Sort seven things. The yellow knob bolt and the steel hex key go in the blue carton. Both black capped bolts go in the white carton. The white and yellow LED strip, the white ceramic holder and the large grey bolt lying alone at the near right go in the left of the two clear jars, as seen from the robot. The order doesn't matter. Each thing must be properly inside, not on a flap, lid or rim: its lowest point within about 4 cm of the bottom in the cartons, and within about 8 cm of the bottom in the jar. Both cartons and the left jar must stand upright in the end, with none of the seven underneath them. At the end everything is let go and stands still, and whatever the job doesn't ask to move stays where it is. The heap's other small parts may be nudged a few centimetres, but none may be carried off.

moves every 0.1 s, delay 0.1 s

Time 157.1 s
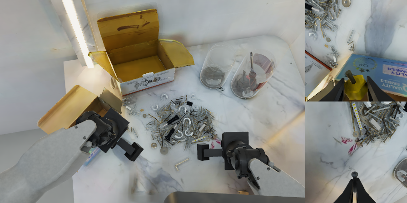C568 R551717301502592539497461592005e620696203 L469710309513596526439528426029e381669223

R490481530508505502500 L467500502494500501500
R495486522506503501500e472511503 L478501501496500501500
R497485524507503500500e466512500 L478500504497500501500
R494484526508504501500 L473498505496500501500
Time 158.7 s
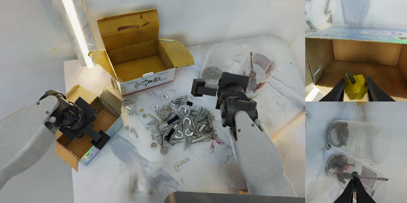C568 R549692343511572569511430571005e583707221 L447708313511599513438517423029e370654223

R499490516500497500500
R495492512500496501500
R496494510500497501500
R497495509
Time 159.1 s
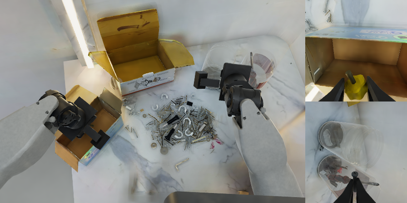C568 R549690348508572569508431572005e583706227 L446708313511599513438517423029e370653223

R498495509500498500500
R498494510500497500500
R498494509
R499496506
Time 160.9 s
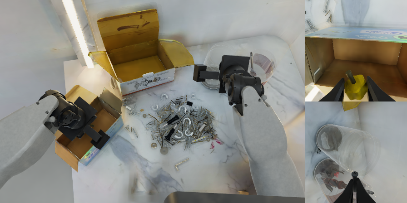C568 R548691354505578563506437577005e581704235 L447708313511598513438517423029e370654223

R499500533491502501500 L500514500498500502500
R497509531488502501500 L500528499496500503500
R497510522491502500500 L500523500497500502500
R498512515496501500500 L503523501497500501500
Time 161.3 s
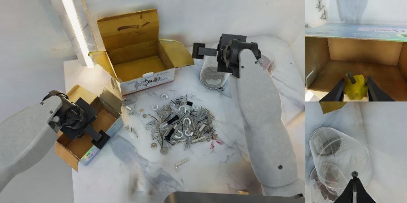C568 R549694367506587550510450586005e577700250 L446713314508599511438514423029e372656224

R500517511497500500500 L502530500496500503500
R501528510495500500500 L500537501495500504500
R502530509495500500500 L504538500495500502500
R501517505497500500514 L504521501498500501514
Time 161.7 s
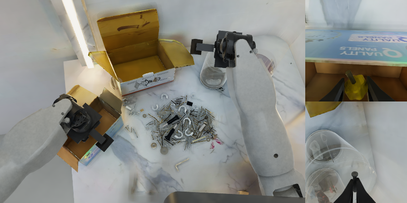C568 R549702371506589544510455589005e575698254 L445726313504600505438506422029e376662225

R500505502499500500509 L502505502500500500509e502502503
L502499500
R499498501 L498498501
hold
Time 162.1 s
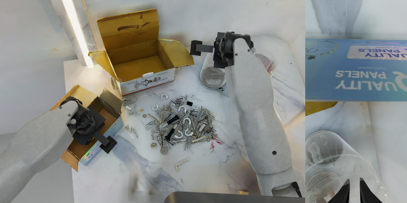C568 R549705372506590542510457590014e575698254 L447730313503600503437505422039e378665226

hold
R500484495503500500500 L501479500
R500470489505500500500 L501459500
R500473490509499499500 L500452502504500498500
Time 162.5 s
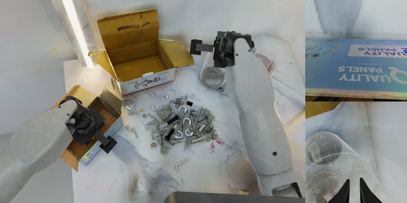C568 R548701372505589545510455589014e575698253 L447726312504600503437505422039e377664226

R501484493512499499500 L497457505508500496500
R502495492509500499500 L497471499506500496500e481469495
R500500479506500499500 L490477489503503502500e480465495
R497495471508498499500 L483474486503505508500
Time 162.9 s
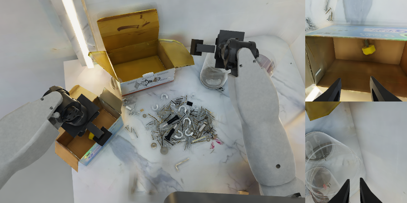C568 R547692369505582557509443581014e576700249 L447708315509599512437515424039e371653226

R496495473506498499500 L485479489502505508500
R497500471504499499500 L479484488501504509500
R497499470504499499500 L472487483499503511500
R496496468505498499500 L472489479498504511500
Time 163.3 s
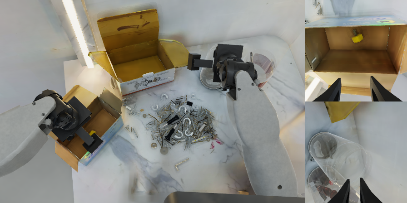C568 R544689359504576564506435576014e578704239 L440700310500599515431511428039e364640225

R498502480 L469490479497503512531
R502505492 L467492478496503512531
R503505499 L467493477495503512519
R503502501 L477495484497502509500
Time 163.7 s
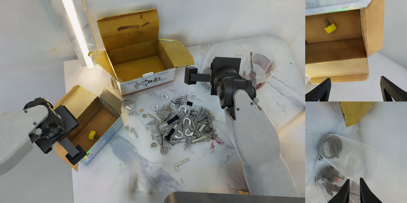C568 R542688351502574567504433574014e579705232 L429696303485598512428498431067e359621224

R503502500 L474495483496501510500e496456504
R503502500 L471496480495501510500
R502501500 L470497478494501510500
L475496484495501509500
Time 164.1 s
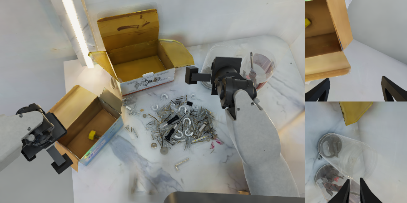C568 R542688351503574567504433574014e579705232 L419694296473596508427485433069e357604225

L480496488497501507500
L484499488497500505500
L485499488496500505500
L486497492497500505500
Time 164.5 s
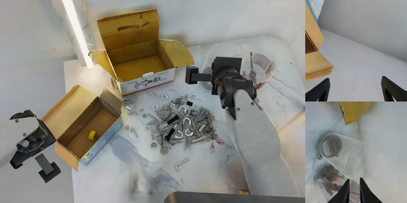C568 R543688351503574567504433574014e579705232 L411693291465594504428476435069e358592226

Re494501498 L490499494498500503500
Re493501497 L491499494499500503500
L492500494
R497501499 L492499495498500502500
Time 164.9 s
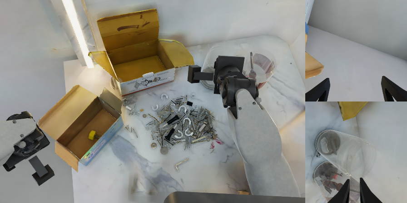C568 R545687352505574567504432574014e579705232 L407693289461592502429471435069e358588227

R498501499 L493498496498500502500
L493499495499499502500
L496500496
L498500498
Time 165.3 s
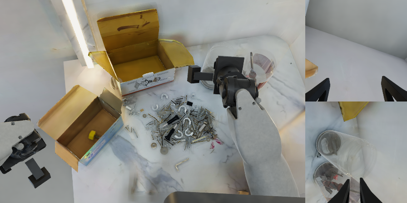C568 R544688352504574567504433574014e579706232 L405692288458591500430468436069e359585227

L499500499
L499501499
R497511494497498499500e503501496
R488540474487491498500e511502486
R480574445476483495500e521503473
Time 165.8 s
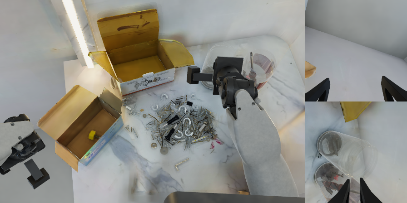C568 R542690350502576565502435576014e580706230 L404692287458591500430468436069e359584227

R480595420468478493500e529503462
R491595410467478492500e533501460
R500576417471482493500e529499466
R505546444482489495500e520498478
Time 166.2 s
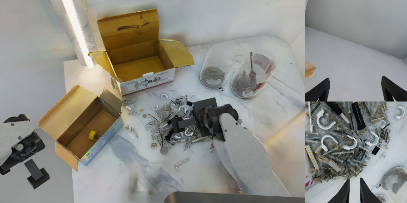C568 R532724320493596527473472592014e587707218 L404692287458591500431468436069e359584227

R505519477493495498500e510499490
R504502498
R503497504
R501498503
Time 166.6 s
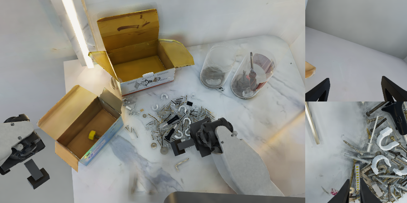C568 R532734308494599514466485593014e591707212 L404692287458591500431468436069e359584227

R501498502
R501498502
R501499502
hold
hold
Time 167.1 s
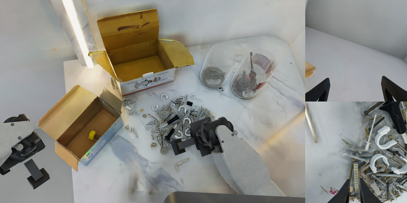C568 R532733309494599514466485593014e591706213 L404692287458591500431468436069e359584227

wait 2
R502501502
R504502503500498500500
R506502505500497500500
R506502504e516496510
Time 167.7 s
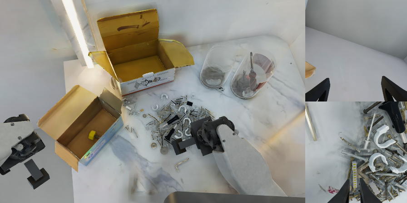C568 R533733310493599515464484592014e592706213 L404692287458591500431468436069e359584227

R504504503e517495511
R505506504500499499500
R503508503
R501507501
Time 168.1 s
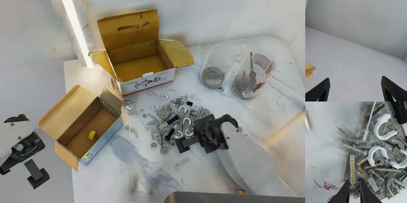C568 R535734311493599515463484591014e597705216 L404692287458591500431468436069e359584227

R499504500e507498505
R499502499e507498505
hold
hold
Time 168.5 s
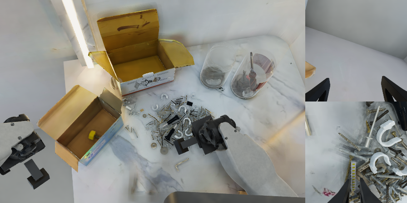C568 R534736311493599514461484591014e599704217 L404692287458591500431468436069e359584227

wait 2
R499502499
R499504499
R500506499
R500506499e510496506
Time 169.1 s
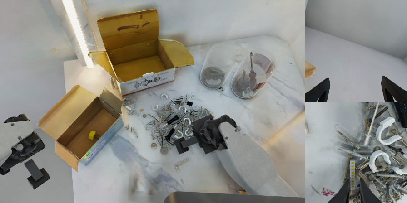C568 R534736311493599515462484591014e599704217 L404692287458591500431468436069e359584227

R499504499e510496506
R502502500
R502500501500500499495
R500500500500500499495
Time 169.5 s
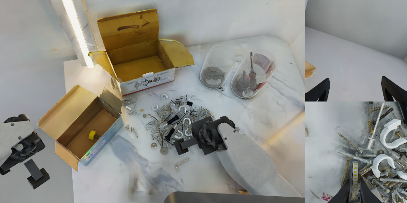C568 R534738311493599514462484591012e602703218 L404692287458591500431468436069e359584227

R499500501500500500495
R499500500500500500495
R500500499500500500495
hold
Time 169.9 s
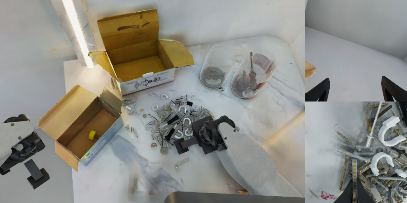C568 R535738311493599515462484591005e602703218 L404692287458591500431468436069e359584227

hold
R499500499500500500506
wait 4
R504495502
R507490503
R505475503507499503500
R502459504514499506500e526492495
R501471501510500505500e522493497
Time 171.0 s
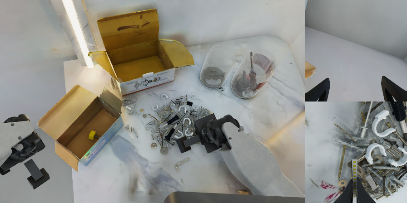C568 R536731313491597521462477590005e604703218 L404692287458591500431468436069e359584227

R504494496
R503505498
R499502498
R499501498
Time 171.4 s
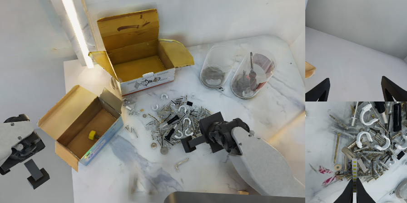C568 R537726313489596527463471588005e609701217 L404692287458591500431468436069e359584227

R499501498
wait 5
R503484516503506501500
R506468532505512503500
R507458542508514504500
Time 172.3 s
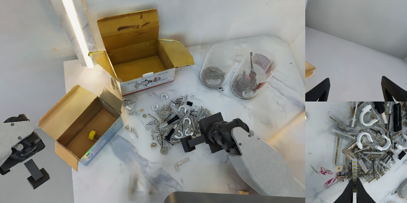C568 R538725314490596527467471590005e609701219 L404692287458591500431468436069e359584227

R507453548510514503500e496495536
R505455543509514502500e498493539
R507456543509514501500
R508459543510515500500
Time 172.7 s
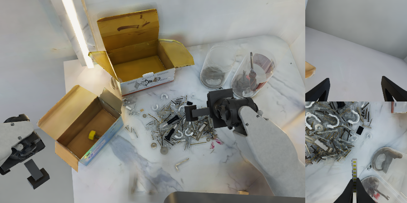C568 R541708331493591540488459591005e606700231 L404692287458591500431468436069e359584227

R506462541510516500500
R504470538506510500500
R504476536503503500500
R505480534
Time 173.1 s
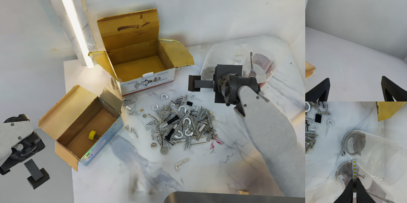C568 R545696346502587550503450587005e602698242 L404692287458591500431468436069e359584227

R508485536
R507491538
R505495533
R505500531
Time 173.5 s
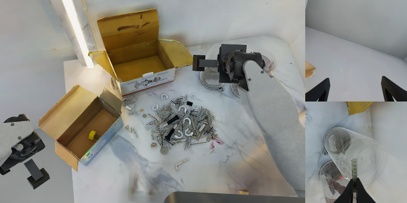C568 R548692359502587550503450587005e599695252 L404692287458591500431468436069e359584227

R504505532499501500500
R503514526497501500500
R501518519496500500500
R500522512496500500500e502495508
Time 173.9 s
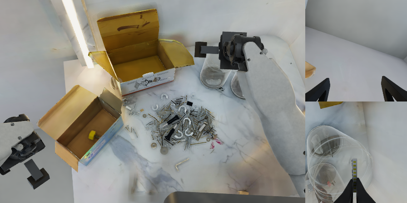C568 R550697369503588547504453588005e597693257 L404692287458591500431468436069e359584227

R499524511496500500500e503495508
R502513508498500500514
R504501505500500500509
R504496504
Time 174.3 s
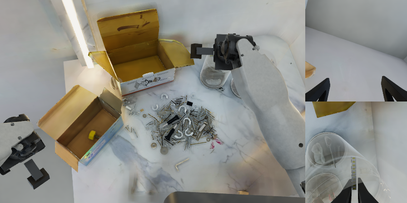C568 R548705372501591542504458591011e596692259 L404692287458591500431468436069e359584227

R502497502
R502497502
R502497502
R501483496503500499500
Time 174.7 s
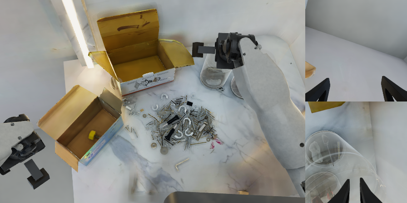C568 R549705372501590543504457590014e596692259 L404692287458591500431468436069e359584227

R501469491505500499500
R501469491510500500500
R501478493515499500500
R497488480513498500508
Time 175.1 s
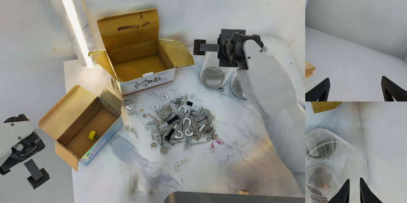C568 R549693371501584553503446584014e599692257 L404692287458591500431468436069e359584227

R495498468507498500508
R494499471505498500505
R495498478504499500500
R497498482
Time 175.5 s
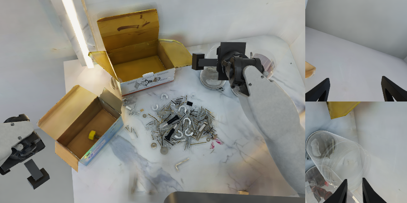C568 R546690361500578563500437578020e603695248 L404692287458591500431468436069e359584227

R498499485502500500500
R498499488
R499502489501499500500
R499502491e495506488
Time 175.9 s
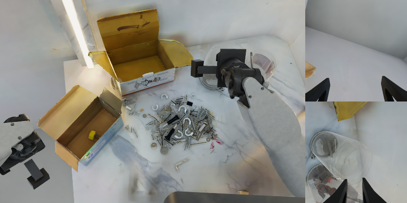C568 R545688356500575566500434575020e604697245 L404692287458591500431468436069e359584227

R499501492e493507488
R497502491501500500500
R494500491
R497500493
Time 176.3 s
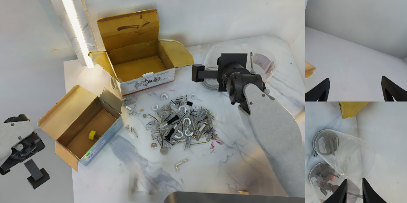C568 R546688354500574567499433574020e603698241 L404692287458591500431468436069e359584227

R499502496
R500502499e496503496
R500502499e495503496
R498503498
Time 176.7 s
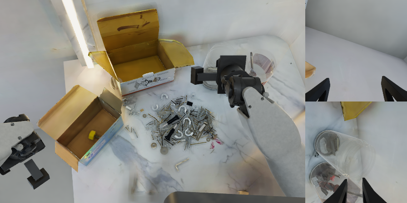C568 R545688353500574567499433574020e603698240 L404692287458591500431468436069e359584227

hold
hold
hold
R499503498499499500500e498501498
R496513493496494498500e496503494
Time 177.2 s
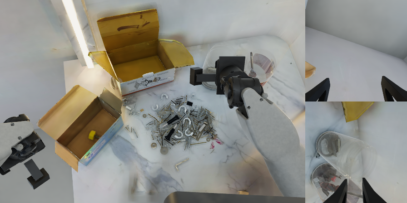C568 R545688352500574567499433574020e602699239 L404692287458591500431468436069e359584227

R492527486491489496500e493505489
R488540477486484494500e490507485
R487548471483481493500e488509481
R487552465482478492500e487509478
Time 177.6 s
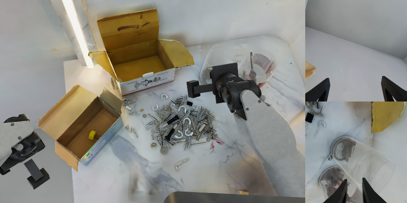C568 R541699346494583556480444580020e599701235 L404692287458591500431468436069e359584227

R488552462482477493500e486509476
R491550460483476494500e486509475
R493546460484477494500e486508475
R495540463486478495500e487507477
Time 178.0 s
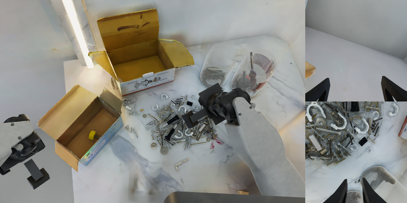C568 R537718331488595530447468579020e594704227 L404692287458591500431468436069e359584227

R495533469489481497500e489505481
R497524477492486498500e492504485
R499515486495492499500e495502490
R500506495e497501496
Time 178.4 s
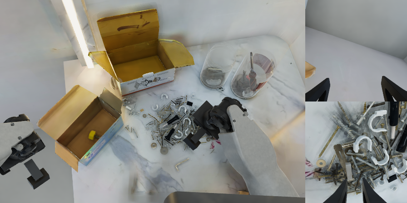C568 R535730320487598513428482567020e590706220 L404692287458591500431468436069e359584227

hold
hold
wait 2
R501502499500498500500
R503504500500497500500
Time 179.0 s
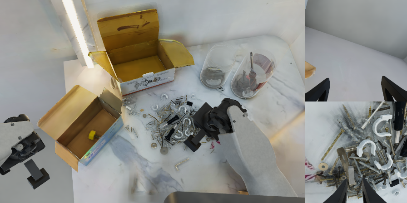C568 R535731319487598512427482566020e590706220 L404692287458591500431468436069e359584227

R503507500e520495508
R502508501500498499500e524494510
R507508503
R507502507
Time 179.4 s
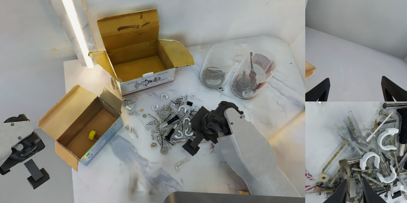C568 R534735317486599510424483563020e594705221 L404692287458591500431468436069e359584227

R503500504e511496506
R501499502e511497506
R502498502
R505498504
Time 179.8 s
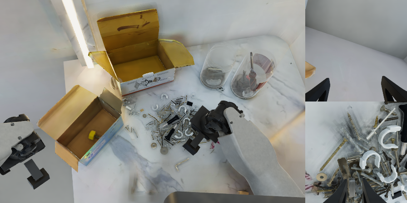C568 R534735318486598510424483563020e597704222 L404692287458591500431468436069e359584227

R503498503
R501499502
hold
hold
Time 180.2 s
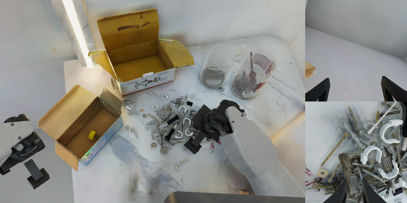C568 R535735319486598511424483563020e597704223 L404692287458591500431468436069e359584227

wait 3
R502502501
R504503503
R504503503e515495507
R502503501e518493509
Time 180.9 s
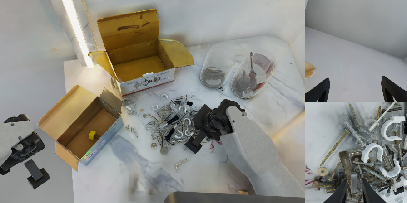C568 R535735319486598511425482563020e598704223 L404692287458591500431468436069e359584227

R503503502
R502502502
R500502500
R498500500500500501495
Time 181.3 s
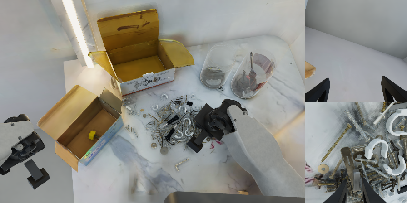C568 R537736320487599511424483563020e603702225 L404692287458591500431468436069e359584227

R498500500500500501495
R498501499500500501492
R499501499500500500493
R499500499500500500494
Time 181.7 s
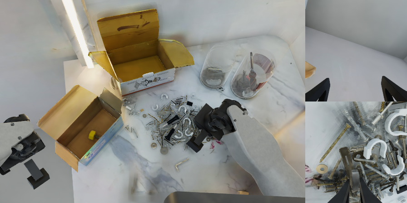C568 R537736320487598512424482563012e603702225 L404692287458591500431468436069e359584227

R500500500500500500495
R500500499500500500495
R500500499500500500495
R500500500500500500495
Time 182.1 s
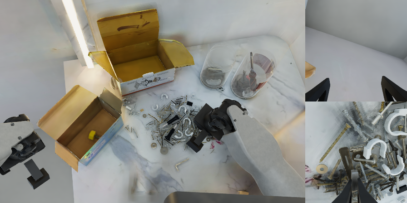C568 R537736320487598512424482563008e603702225 L404692287458591500431468436069e359584227

R500500500500500500506
hold
hold
hold
hold
